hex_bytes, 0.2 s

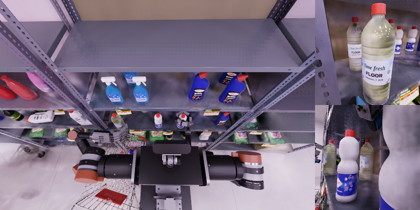R 123 1054 508, -98 -7 20, -14 -51 -85, 0, tips -99 -76 128, -80 -81 110, -55 -96 105, -31 -113 103. L -397 1107 424, 8 34 94, 92 -38 6, 137, tips -104 37 147, -151 196 132, -123 215 130, -91 229 130. Camera 1227, -2 86 50, 100 2 0

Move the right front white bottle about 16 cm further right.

78A7896348F676F7E8FFF8008008008008008008008008008048087F46489A57EB70B7B279F0BA800800800800800800800800800800800800
